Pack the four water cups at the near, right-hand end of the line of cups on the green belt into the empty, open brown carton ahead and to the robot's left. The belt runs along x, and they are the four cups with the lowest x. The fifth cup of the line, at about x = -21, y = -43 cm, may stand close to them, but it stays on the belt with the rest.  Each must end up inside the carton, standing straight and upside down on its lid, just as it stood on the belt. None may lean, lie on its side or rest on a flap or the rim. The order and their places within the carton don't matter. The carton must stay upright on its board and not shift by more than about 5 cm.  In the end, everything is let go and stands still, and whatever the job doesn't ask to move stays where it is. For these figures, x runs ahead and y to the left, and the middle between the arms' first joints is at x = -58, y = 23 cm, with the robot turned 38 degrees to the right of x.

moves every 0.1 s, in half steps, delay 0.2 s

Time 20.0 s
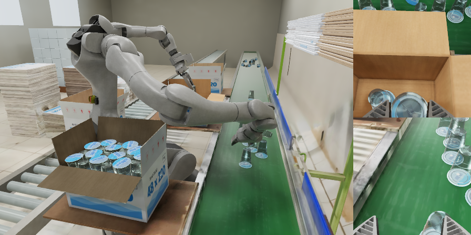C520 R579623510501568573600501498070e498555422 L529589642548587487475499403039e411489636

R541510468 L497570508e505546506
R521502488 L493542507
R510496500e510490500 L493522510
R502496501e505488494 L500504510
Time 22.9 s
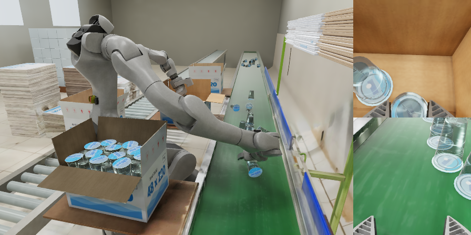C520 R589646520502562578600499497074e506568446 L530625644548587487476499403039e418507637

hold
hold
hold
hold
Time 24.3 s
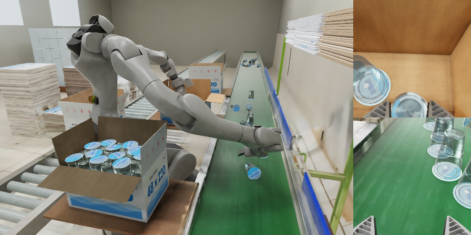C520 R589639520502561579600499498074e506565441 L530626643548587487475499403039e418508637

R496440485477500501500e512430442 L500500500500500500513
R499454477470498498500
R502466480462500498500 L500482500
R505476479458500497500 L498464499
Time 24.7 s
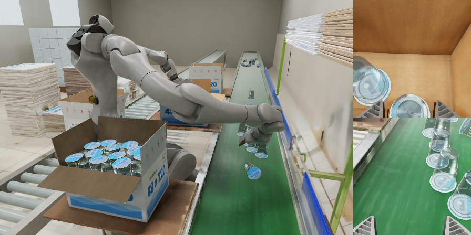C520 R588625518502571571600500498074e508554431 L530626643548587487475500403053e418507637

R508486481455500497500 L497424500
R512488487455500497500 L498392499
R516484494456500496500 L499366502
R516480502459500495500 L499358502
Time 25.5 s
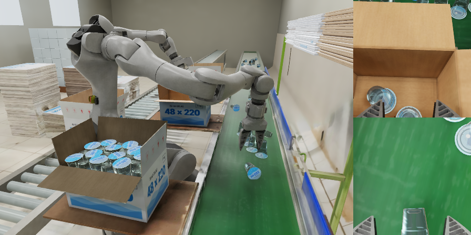C520 R584629508499599511600501501074e523544447 L529586642548587488475500403053e412491637

R537460500456500493500e560404605 L517432384501496506500
R540458499453498490500e552410623 L520462374503496507500
R543458506458498490500e536426622 L521482365501496508500
R539460518470498491500 L523486362501494508500e562452461
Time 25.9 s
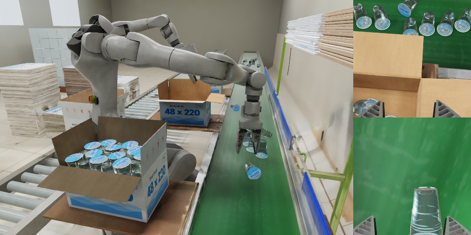C520 R584630503497598480600504501074e532533463 L533570622546588491481500402053e416484634

R526474516480498493500 L528480362501494506500e563436450
R513486509487498498500 L538462365503494500500
R510492507494498498500 L534466371504494501500
R510492507 L528474379503496502500
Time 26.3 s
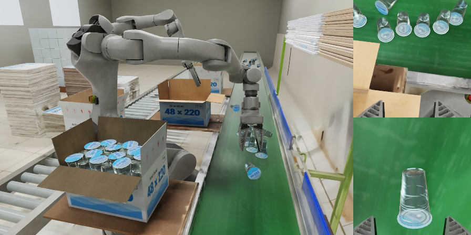C520 R588627503499593463600501501074e535526479 L537568595542591493486499401053e428477626

R509494501 L522480412502498501500
R507494500e503474510 L518486441502498501500
R507494500e503474510 L510494473
R516486509 L504496488e502484487
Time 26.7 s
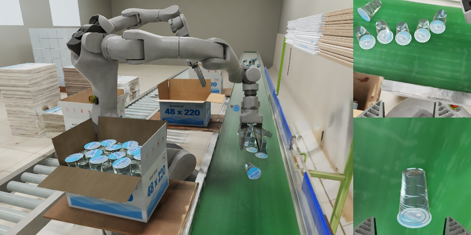C520 R587627503499593462600502501074e535525481 L540565577540591496488500401053e436470617

R507498500 Le497488493
R496504495 L501494496
R498504496 L499498494
R501502496 L499498494
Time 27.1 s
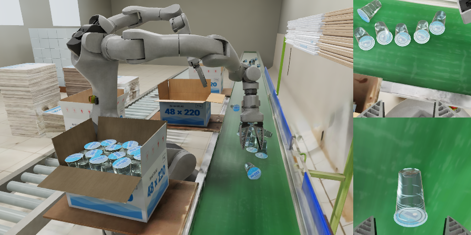C520 R589625505501593463600500502074e535522482 L541565576540591497489501401053e438468614

L501498496
hold
hold
hold
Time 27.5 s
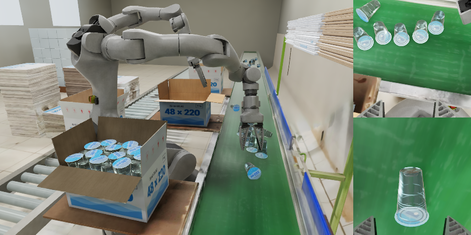C520 R589626504501593463600500502074e535522482 L541565575540591496489501401053e438468614

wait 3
R500518493
R501536486
R498574469
R496604458e491550496
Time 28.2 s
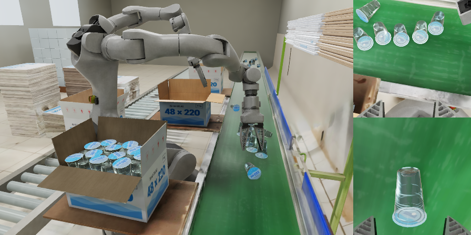C520 R590628503502593463600499503074e535524482 L541565575540591496489500401053e438468614

R491604454e490550497
R498586462
R493562475
R490544483
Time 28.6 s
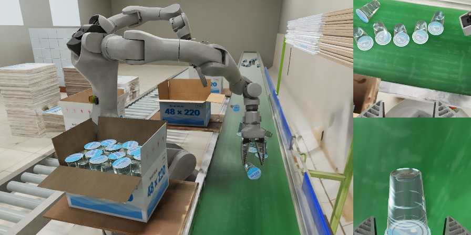C520 R590644496502593463600499502074e534531481 L541565575540591496489500401053e438468614

R493524493
R494512498
R494506501499500502463
R496506502500500500463
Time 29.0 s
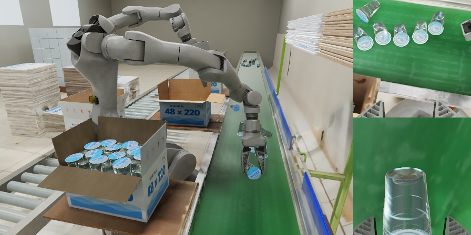C520 R590651493501593462600499502074e532536481 L541565575540591496489500401053e438468614

R496506499502500501483
R494506498500500503486
R496504499500500503486
R495504496499500502486e502492504
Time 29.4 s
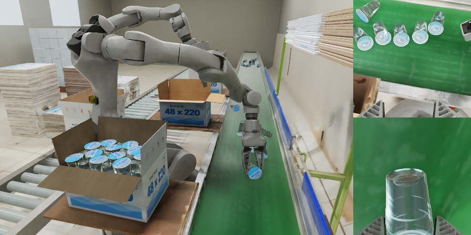C520 R590651494502593463600499503052e532536481 L541565575540591496489500401053e438468614

R494486498e508474496
R496464499
R500500500
R500500500500500500490
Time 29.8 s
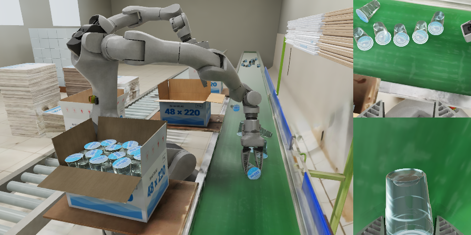C520 R589649494501593462600501504052e533534481 L541565575540591496489500401053e438468614

R492502501
R496496502
R502496497
R502496497
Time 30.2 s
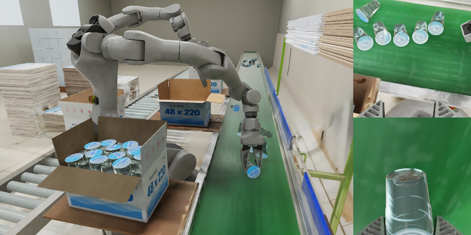C520 R588649494501593462600501504052e533532480 L541565575540591496489500401053e438468614

R502476497
R501456498
R503418507503502500490
R502388514506502499490
R502390556526500499490
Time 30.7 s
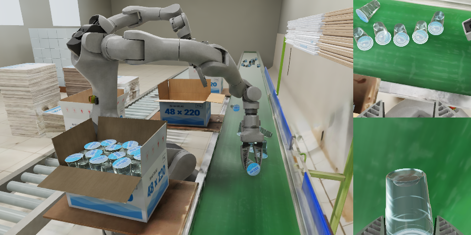C520 R587642495499593463600502504052e535526477 L541565575540591496489500401053e438468614

R497404594543500499490
R488432622553502501490
R486454633559500503490
R471462629564500504490
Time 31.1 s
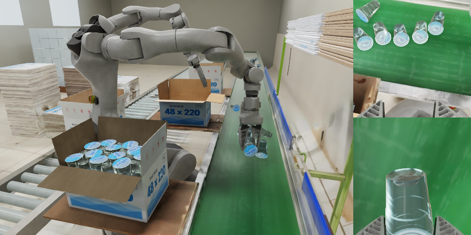C520 R585624512499599487600502504052e535516465 L541565575540591496489500401053e438468614

R458458620565500505490
R443456607564500507490
R437450600566500508490
R429444595566498508490
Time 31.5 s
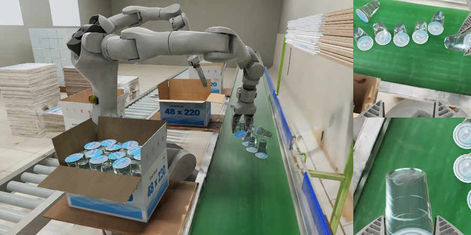C520 R577614540495594533600503507052e531517449 L541565575540591496489500401053e438468614

R427440591566498508490
R421436589567498509490
R422434584567498509490
R421438576562498510490
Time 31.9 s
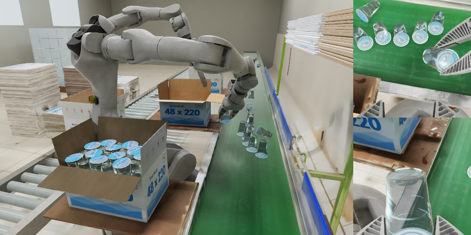C520 R564602558490572569599504510052e523523435 L541565575540591496489500401053e438468614

R420444570557496509490
R438460552541496508490
R454476533530498507490
R478492516515500503490
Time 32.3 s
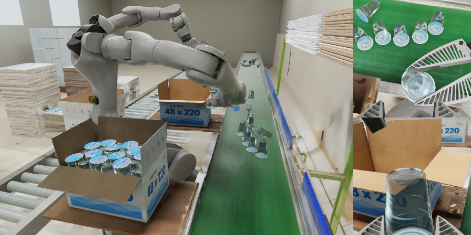C520 R549588574485537592599505514052e517528428 L541565575540591496489500401053e438468614

R490504503
R500504500
hold
R501504498
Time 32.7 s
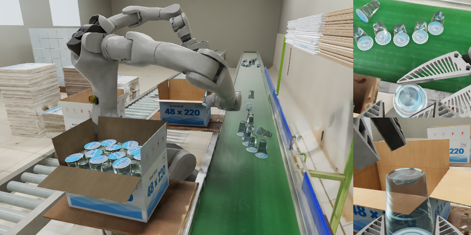C520 R545586577484527595599505515052e516530429 L541565575540591496489500401053e438468614

R501504498
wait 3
L510522497
L520544497
L526556499
L524556498
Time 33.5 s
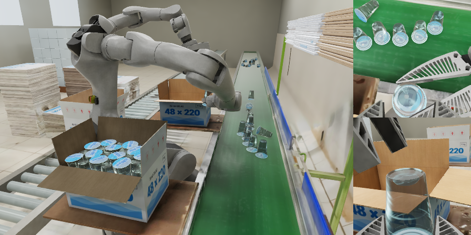C520 R545586577484527595599505515052e516531429 L543568575540591496488500401053e439470614

L516536499
L507516500
L505504504500498500472e500490493
L505502504500498500472e499488492
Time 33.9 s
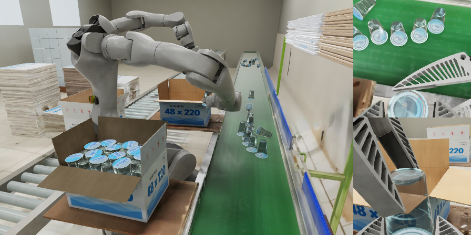C520 R545586577484527595599505515052e516531429 L545575574540592495488500401053e443473613

L506496499500500497487
L504498498500500497487
L503500500498500499487
hold
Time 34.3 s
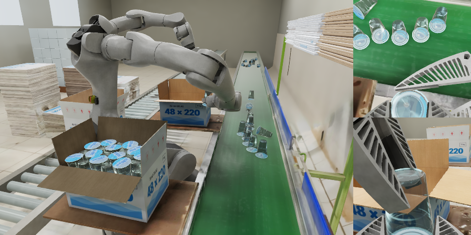C520 R545586577484527595599505515052e516531429 L546575575540592496489500401038e443473613

R500500500500500500519
R498500499500500500519e505488504 Le500490493
R502500480500500500516e496486492 L502494518e494490498
R519480470 L504484542
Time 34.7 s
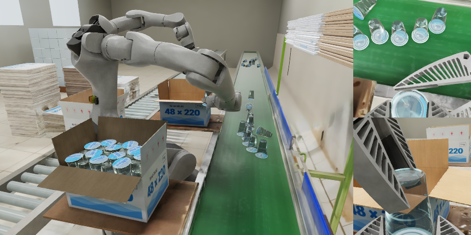C520 R544589576484528595599507515067e516530428 L546576574540592494489499401038e442473613

R537508431497502498500 L492478583503494500490
R556526405491504499500 L479476611501488498490
R588546408485508497500 L467482634500482497490e436514558
R607560420481510496500 L455492640498480499490e431522561
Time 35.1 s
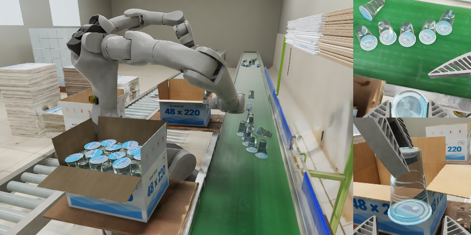C520 R551588565485529594599505514070e514529426 L545571587541591497493500400038e437472617

R613568429479514495500 L452502645499478502490
R612566433481516496500 L455504645500480500490
R606572431477522498500 L460502644498482499490
R601582428474528501500 L460504644498482499490
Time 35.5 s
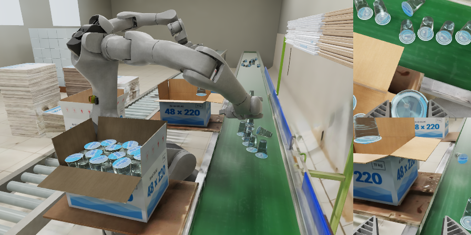C520 R574599550495541591600502504070e514529426 L537569615543590502506499400038e426475626

R601586425473534500500 L460506644498482499490
R599590424472540502500 L460508644497482500490
R584590425472542505500 L463532634497482500490
R577586427475544507500e500510503 L464556625498484499490
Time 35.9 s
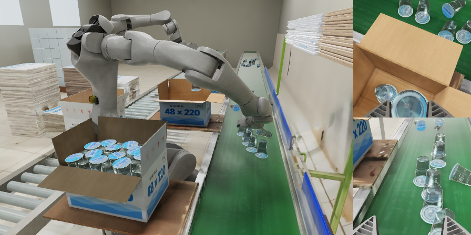C520 R595615536516557581598501480070e516529428 L531569644544590506518498402038e417479631

R550566447481532506505e502512504 L474598585497488500490
R519566457484522508505 L485626556497492500490
R500542476490512507500 L492640521
R496516492 L494638505
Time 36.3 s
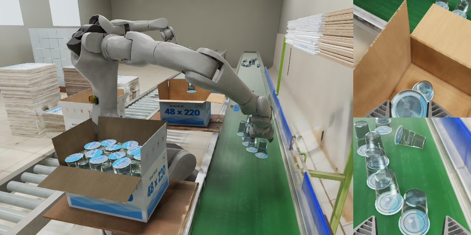C520 R609627526532567567590500457073e516530428 L527585663544589510526498403038e415486635

R495508496 L497604493
R498506496 L496574492e505546506
R498506496 L499538494e502530504
R498506496 L491526496
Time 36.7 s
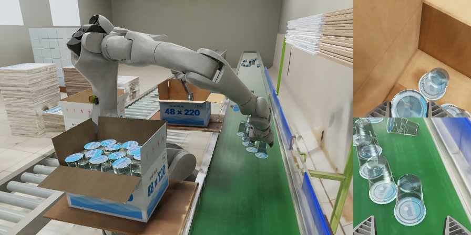C520 R608628525532568565590500455074e516530428 L527603664544589510527497404038e417495636

R500504497 L490512500
L493506503
L494506501
L494506501
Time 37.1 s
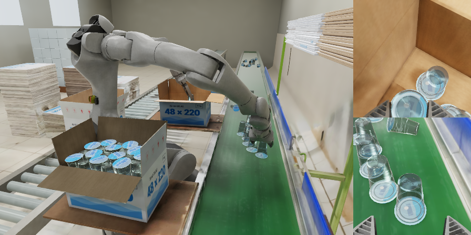C520 R608629525532569565589500455074e516530429 L527607663544589509527497404038e417498637

L496504499
hold
hold
hold
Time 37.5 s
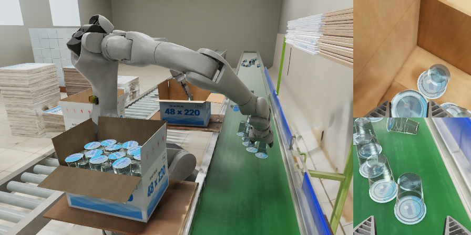C520 R608629525532569565589500455074e517531430 L526608664543590509527497404038e417499637

hold
R506514512504500498500 L500514500
R511528523508500496500 L501528498
R517560549515498493500 L504556498
R522584568519498491500 L507576497
R515592575514496495500 L504572498
R512582575507496497500 L505558496
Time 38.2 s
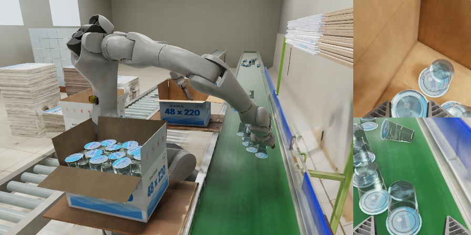C520 R615637532537560571589500454074e519538437 L527617664543590510526498404038e419502637

R508550560 L504540498
R500534542 L504530498e503526500
R498514523 L503518500
R496506512 L498516496
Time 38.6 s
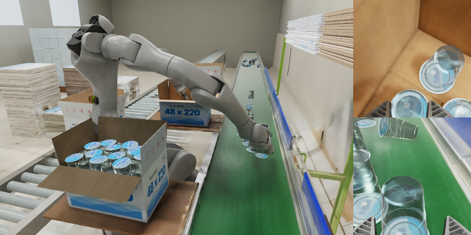C520 R618648543537558572589500455074e522550450 L528625664544589510526498404038e421507637

R495500506503498500463 L497508498500500500516
R496500505503498500463 L500502500500500500516
R496500505502500501482 L502502501500500500513
R498500503502500501486
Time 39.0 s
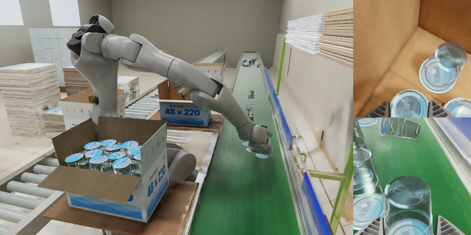C520 R618649544536558573590500456052e522552453 L527627663543590509526497404051e421509637

R498500503502500501486 L502480501
R497500500500500500486 L500460500
R493484490 L500416500
R488466479 L498386499
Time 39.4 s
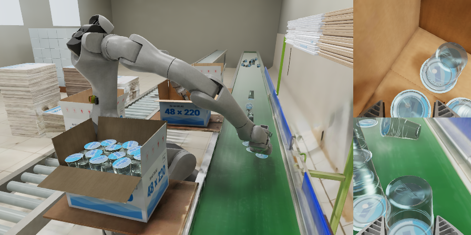C520 R618649544537558573589500455052e521550451 L527624664543590510526498404052e420506637

R480432459 L499360502
R469406448500498500490 L498352503
R440402477501492498490e471436407 L501350488e485444494
R417414509500486497490e463452424 L504352474500502500500e493444490
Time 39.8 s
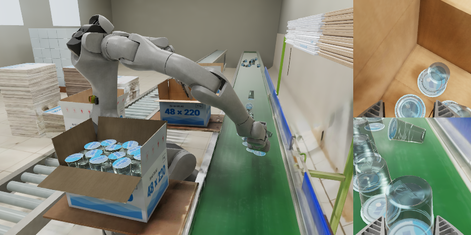C520 R611639539534558574590502457052e520543440 L526600664543590509526497404052e416497637

R391436538500482500490 L508382434500508503500
R384450547499482502490 L519400402499514504500
R394430564501480498490 L526434375501518506500
R399422568501480498490 L529458363501518506500
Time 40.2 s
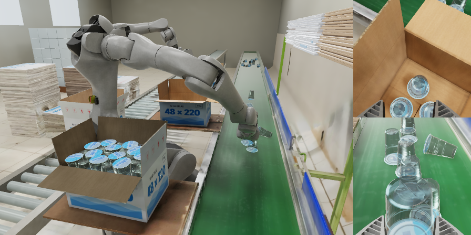C520 R589626546525558577595502469052e515533428 L527576652542591507522497403052e417487634

R405414570502482497490 L530474356501518506500
R407410571500482497490 L532476356502518504500
R418392576501482496490 L532478356502518504500
R431372586506482492490 L532478356501520506500e558448443
